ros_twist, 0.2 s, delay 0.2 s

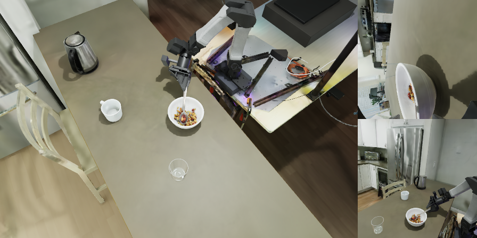R 301 -30 89, 75 51 -43, -33 -27 -90, 48. Camera 772 551 1094, -30 -40 -86, -80 60 0

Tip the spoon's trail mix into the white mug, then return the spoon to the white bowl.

twist: {linear: {x: -0.001, y: -0.001, z: -0.006}, angular: {x: 0.00, y: 0.01, z: -0.02}}
gripper: {position: 0.031}
